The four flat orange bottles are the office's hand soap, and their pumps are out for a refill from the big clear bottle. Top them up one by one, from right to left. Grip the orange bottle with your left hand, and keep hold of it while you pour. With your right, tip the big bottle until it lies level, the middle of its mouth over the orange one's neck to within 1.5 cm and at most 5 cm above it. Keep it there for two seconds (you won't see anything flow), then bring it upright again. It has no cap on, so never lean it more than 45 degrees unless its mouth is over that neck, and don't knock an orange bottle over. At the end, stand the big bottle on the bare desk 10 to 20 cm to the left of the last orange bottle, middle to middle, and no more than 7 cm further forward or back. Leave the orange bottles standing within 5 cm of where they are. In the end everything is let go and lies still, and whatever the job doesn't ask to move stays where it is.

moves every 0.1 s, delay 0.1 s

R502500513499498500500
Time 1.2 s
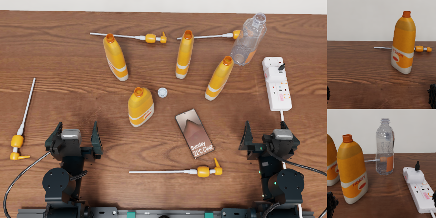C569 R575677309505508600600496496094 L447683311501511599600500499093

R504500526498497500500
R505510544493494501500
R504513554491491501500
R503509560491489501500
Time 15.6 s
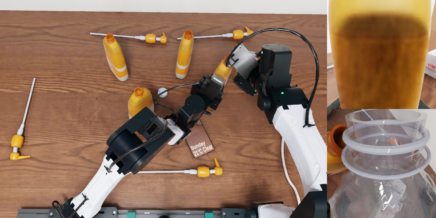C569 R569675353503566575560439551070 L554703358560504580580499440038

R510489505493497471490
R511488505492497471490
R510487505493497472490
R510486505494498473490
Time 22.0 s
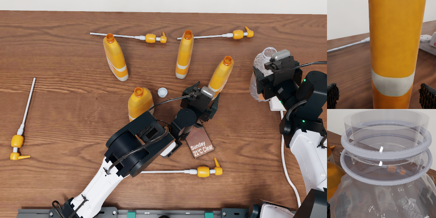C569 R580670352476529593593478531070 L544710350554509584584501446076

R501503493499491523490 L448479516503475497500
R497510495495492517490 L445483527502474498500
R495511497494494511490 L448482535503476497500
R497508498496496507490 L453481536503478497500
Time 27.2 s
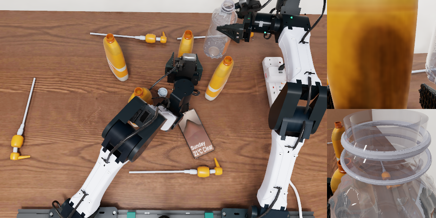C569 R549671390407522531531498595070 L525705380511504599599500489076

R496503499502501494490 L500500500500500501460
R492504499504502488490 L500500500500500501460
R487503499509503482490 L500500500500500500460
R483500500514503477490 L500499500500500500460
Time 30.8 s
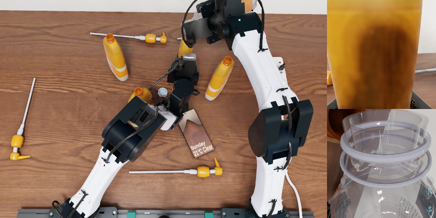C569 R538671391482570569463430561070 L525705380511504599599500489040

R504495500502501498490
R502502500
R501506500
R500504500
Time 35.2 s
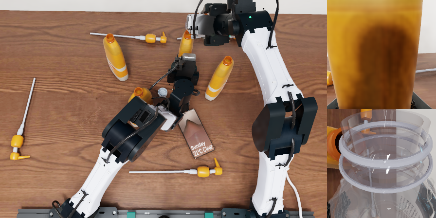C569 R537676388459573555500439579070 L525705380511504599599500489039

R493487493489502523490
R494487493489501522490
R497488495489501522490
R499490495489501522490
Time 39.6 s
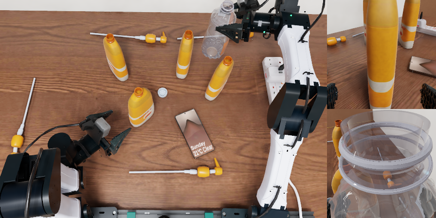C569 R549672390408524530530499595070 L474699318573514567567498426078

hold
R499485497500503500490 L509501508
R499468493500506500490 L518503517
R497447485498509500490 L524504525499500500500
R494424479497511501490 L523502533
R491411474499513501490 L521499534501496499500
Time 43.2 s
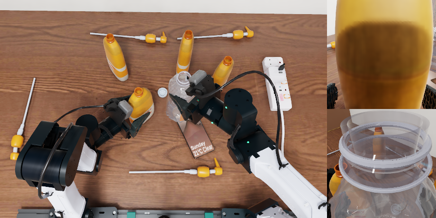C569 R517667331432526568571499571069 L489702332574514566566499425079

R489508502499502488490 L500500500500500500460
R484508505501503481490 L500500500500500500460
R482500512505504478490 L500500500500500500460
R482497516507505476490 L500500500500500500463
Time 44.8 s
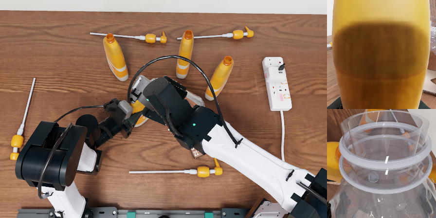C569 R502675331475567570551447568069 L489702332574514566566499425038

R508499510506500475490
R508495511506499473490
R508492511507499472490
R508489512508498471490
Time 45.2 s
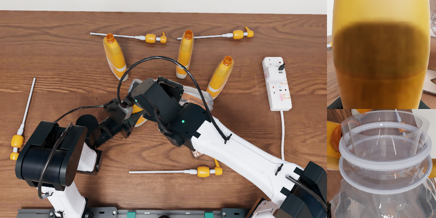C569 R503676331489569571536436568069 L489702332574514566566499425038

R509488512508498470490
R509487512508498471490
R508487512507498473490
R507487511507499476490
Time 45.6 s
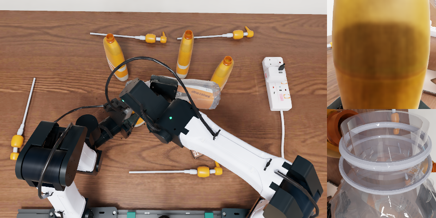C569 R504673333503567574517427566069 L489702332574514566566499425038

R507487510507498476490
R506487509507498475490
R506489508506498478490
R506492508505500483490
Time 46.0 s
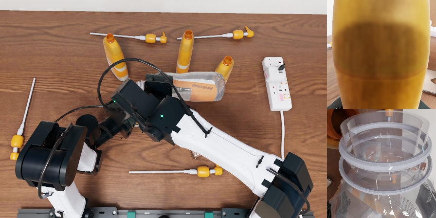C569 R505670333512563577502422563069 L489702332574514566566499425038

R506494507504500487490
R505495507503501490490
R504496506502501491490
R504497506502501492490
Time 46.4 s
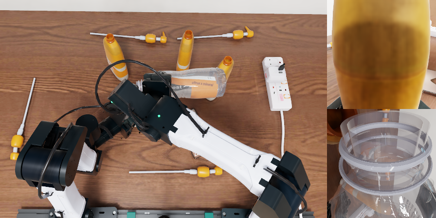C569 R505669334515561578497421562069 L489702332574514566566499425038

R504498505502501493490
R503499503502501495490
R502499502
hold
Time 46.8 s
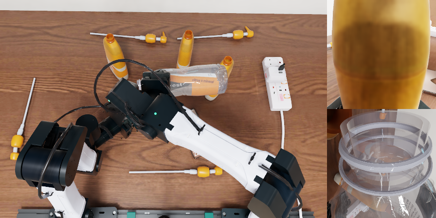C569 R506669335519558579492421560069 L489702332574514566566499425038

hold
hold
hold
hold
hold
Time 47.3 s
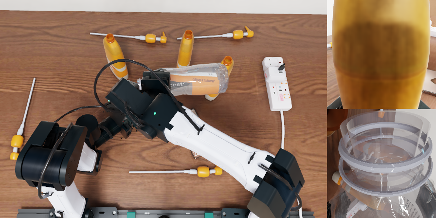C569 R506668336520557579492420560069 L489702332574514566566499425038

hold
hold
hold
hold
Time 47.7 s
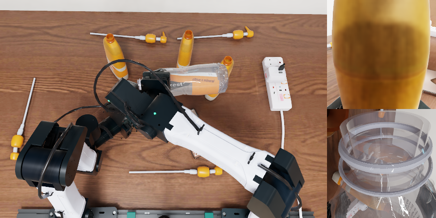C569 R506668335520557579491420560069 L489702332574514566566499425038

hold
hold
hold
hold
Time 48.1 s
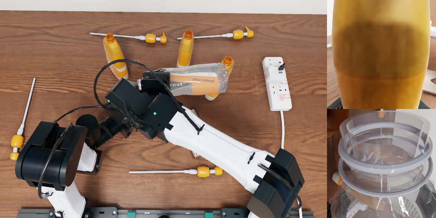C569 R506668335520557579491420560069 L489702332574514566566499425038

hold
hold
hold
hold
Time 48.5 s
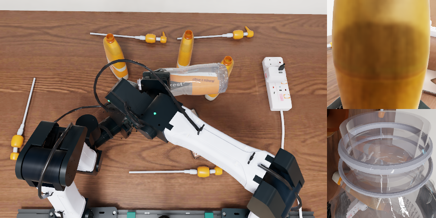C569 R506668335520557579491420560069 L489702332574514566566499425038

hold
hold
hold
hold
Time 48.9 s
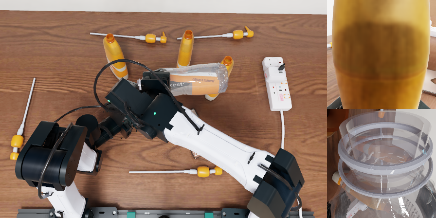C569 R506668335520557579491420560069 L489702332574514566566499425038

hold
R499503499498501506490
R498506497497503512490
R496510497496504519490
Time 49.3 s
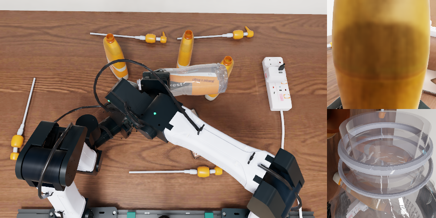C569 R506669335519558579493421560069 L489702332574514566566499425038

R496511497496505524490
R498512495496504526490
R501508494495504527490
R503502495495504528490
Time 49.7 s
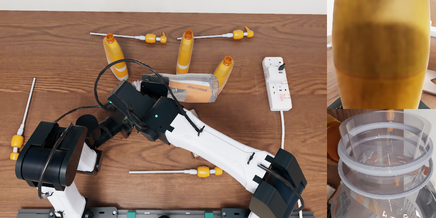C569 R502674334508564577511423563069 L489702332574514566566499425038

R501502495495504528490
R500501495495503527490
R499499495495502527490
R497495495496501526490
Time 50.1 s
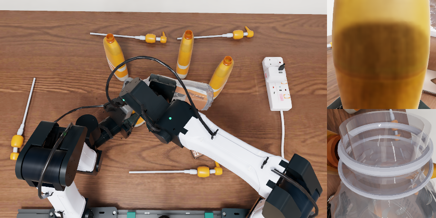C569 R501675334495566575532430564069 L489702332574514566566499425038

R496492494496501525490
R496490494496500524490
R496489494496499524490
R498490494496499525490
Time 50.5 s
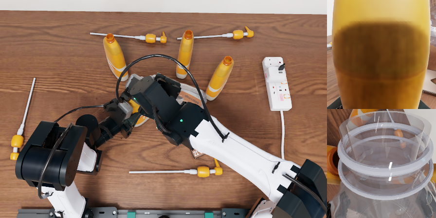C569 R500675334482565574547440565069 L489702332574514566566499425038

R500491494496498525490
R505493493496497525490 L500500500501500500540
R511495493497497526490 L500500500500500500540
R517495492497497526490 L500500500500500500531
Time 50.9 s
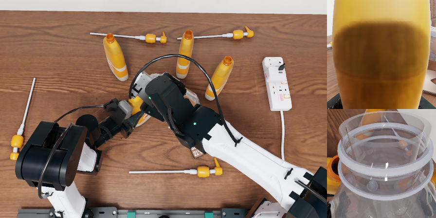C569 R501673334468560573559452565069 L489702332574514566566499425060

R519495491496496527490
R518492490496494528490 L491499488
R516490488497493529490 L482497477
R515487486497492530490 L466494464501500499500
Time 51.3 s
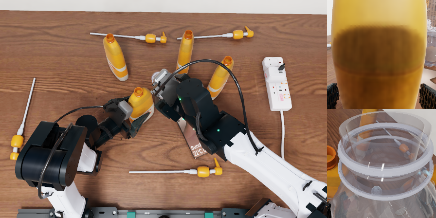C569 R509673334456551574570468564069 L488702330574515566567498425076

R514486485497491530490 L453487460504500498500
R513484485497490529490 L449485481504501498500
R512484484498489528490 L453484501505503497500
R505488484497490521490 L466481528507505498517
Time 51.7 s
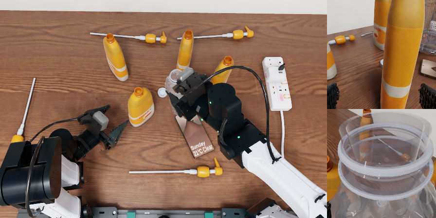C569 R516669334443536574575486565069 L470699324569513571572496431076

R498493484497491513490 L476482546506505498517
R495495486498492508490 L483488556502504498508
R497494489499494506490 L483491560500502497500
R498493490500494506490 L482490563500500497500
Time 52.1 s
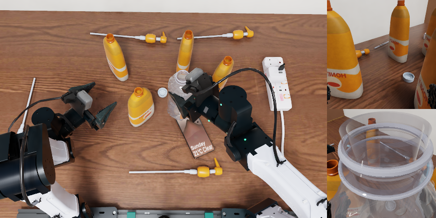C569 R517669333437531571573496568069 L461693341571506570570501428092

R499493491501495505490 L482491563499500497500
R499494492501496504490 L483492557499500497500
R499497495500497502490 L484493551
R499499498 L490498531
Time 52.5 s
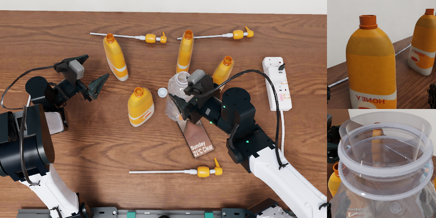C569 R516667331433528568571498570069 L455689362572504570570501428092

L495502514
L498504504
L498506502498500498500
L498506502
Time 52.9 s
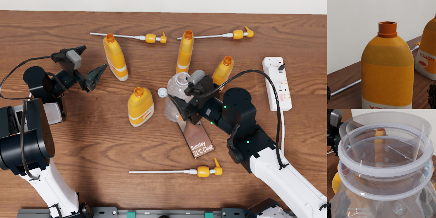C569 R516667330432528567570499571069 L453688367572503570570501428092

L498505502
L499503502
hold
hold
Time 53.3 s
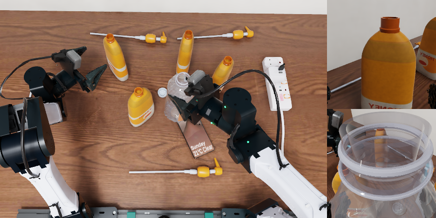C569 R516667330432528567570499571069 L453689367572504570570499428092

hold
hold
hold
R498497515500499500490 L508500504500502500500
R495494529500497500490 L515500509500503500500
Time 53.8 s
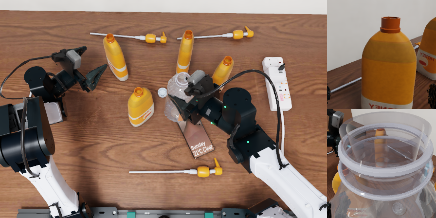C569 R516667330432528567570499571069 L453689368572503570570499428092

R487490547500494500490 L520500513500505500500
R478482554502491500490 L524502515499506500500
R470482555503489500490 L522503514498505500500
R467486553503487500490 L520502513499504500500
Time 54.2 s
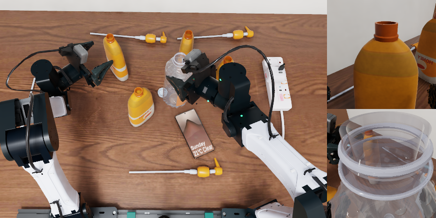C569 R514666346431530566569501572069 L459689372576503565565500424092

R464493551502487500490 L518501512500504500500
R463497550502487500490 L516502512499503500500
R462500549502487500490 L514503510498503500500
R462501549503486500490 L512503509
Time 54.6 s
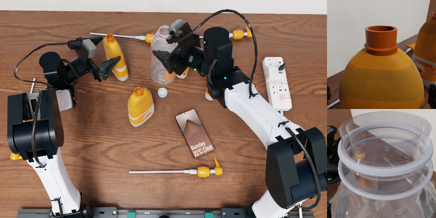C569 R503666365425530559562501579069 L465689376579503561561500421092

R462505548503486500490 L508502506
R463508547503486501490 L504502503
R468511541503486501490 L502503502
R473512536502487500490 L501503502
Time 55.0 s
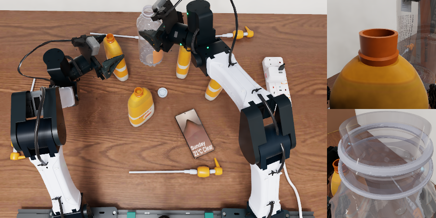C569 R493669384419530551553501585069 L467689377580503560560499420092

R482506520502490500490 L501503502
R490499507503493501490 L501502502
R495493499503494501490 L501502501
R495491498503495501490
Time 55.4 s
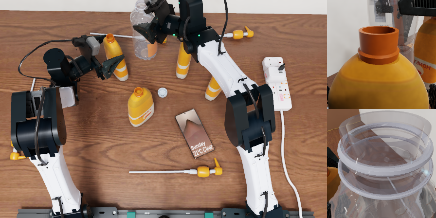C569 R488674391416531545548501588069 L468690377580503559559499420092

R496494499503496501490
R497498499502497501490
R497500499
R498500500
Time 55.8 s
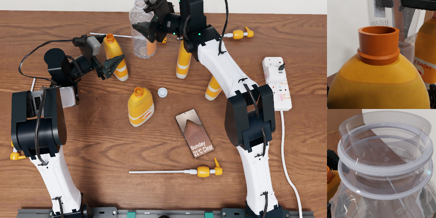C569 R487672391415530543545500589069 L468690378580504560560499420092

hold
hold
hold
hold
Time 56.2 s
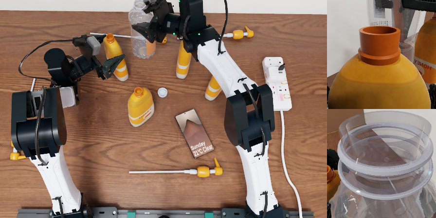C569 R487672391414529543544500590069 L468690378580504560560499420092

hold
hold
R496500498503501494490 L500500500500501500460
R493501496506502489490 L500500500500501500460
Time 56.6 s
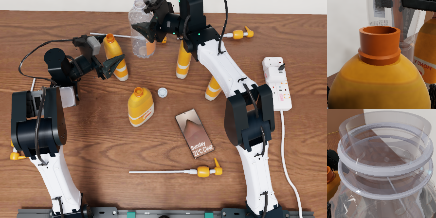C569 R487672391414529543544499590069 L468690378580504560560498420083

R487501495510503484490 L500500500500501500460
R484500495514503481490 L500500500500501500460
R478496493517502479490 L500500499500501500460
R477494492519502478490
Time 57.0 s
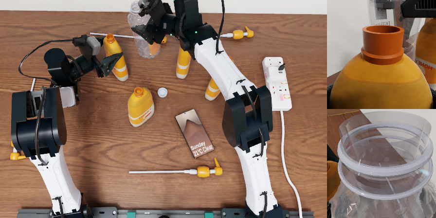C569 R486674390420539546545487589069 L467690378580504560560498420074

R480495495520502478490
R484497496519502478490
R487496498519502479490
R489498498518502480490
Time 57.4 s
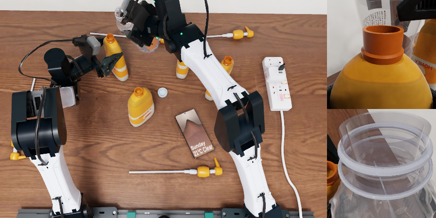C569 R478671387428545552538464585069 L468690378580504560560498420074

R492503499517501481490
R494507500515501481490
R498509502515500482490
R500509504515500483490
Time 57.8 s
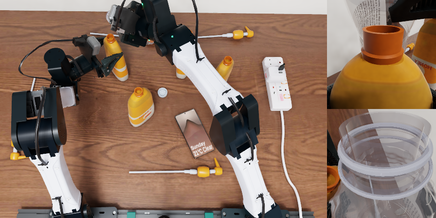C569 R475670386434547558529445578069 L468690378580504560560499420074

R501511505515499483490
R501513506515499483490
R501516505516497483490
R500518504516497483490
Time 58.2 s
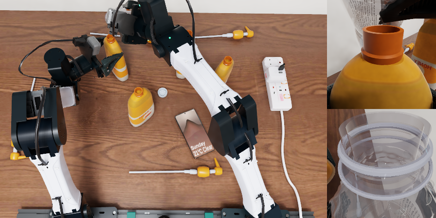C569 R475669389438545564520430568069 L468690378580504560560499420074

R500520502516496482490
R500517502516495482490
R498510502518494482490
R497507502519493483490
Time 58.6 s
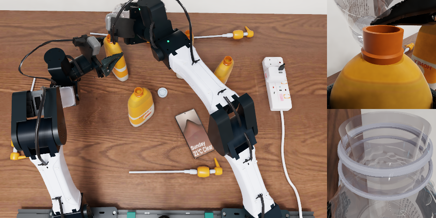C569 R475670392439540569507417555069 L468690378580504560560499420074

R496508502520492483490
R496510501519492484490
R496511501518491485490
R495512500516492487490
